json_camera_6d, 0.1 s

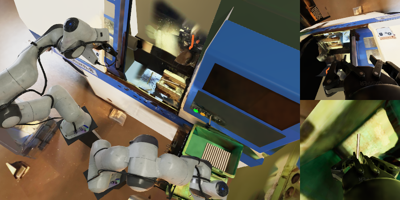R 317 565 1256, -6 44 89, -49 -80 36, 21. L -223 -284 1160, 31 9 95, -74 -61 30, 88. Camera 1417, 0 -41 -91
{"right": {"position": [0.317, 0.565, 1.256], "rotation": [-0.871, 0.414, -0.264, -0.487, -0.796, 0.360], "gripper": 0.021}, "left": {"position": [-0.223, -0.284, 1.160], "rotation": [-0.599, 0.791, 0.124, -0.737, -0.605, 0.301], "gripper": 0.088}}

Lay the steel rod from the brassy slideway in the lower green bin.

{"right": {"position": [0.293, 0.525, 1.196], "rotation": [-0.884, 0.390, -0.257, -0.462, -0.807, 0.368], "gripper": 0.021}, "left": {"position": [-0.223, -0.284, 1.160], "rotation": [-0.599, 0.791, 0.124, -0.737, -0.605, 0.300], "gripper": 0.088}}
